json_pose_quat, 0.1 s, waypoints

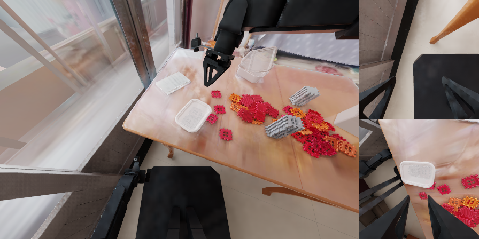R 514 -81 182, -31 22 -93, 75 -54 -38, 39. L 251 265 -295, 30 0 -95, -1 -100 0, 99. Base. Camera 219 24 422, 50 0 -86, 0 -100 0
{"right": {"position": [0.514, -0.081, 0.182], "rotation": [0.172, -0.873, -0.447, 0.087], "gripper": 0.039}, "left": {"position": [0.251, 0.265, -0.295], "rotation": [0.000, -0.989, 0.004, -0.151], "gripper": 0.099}, "base": [0.000, 0.000, 0.000]}

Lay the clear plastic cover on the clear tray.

{"right": {"position": [0.511, -0.083, 0.180], "rotation": [0.176, -0.872, -0.448, 0.091], "gripper": 0.040}, "left": {"position": [0.251, 0.266, -0.295], "rotation": [0.001, -0.988, 0.005, -0.153]}}
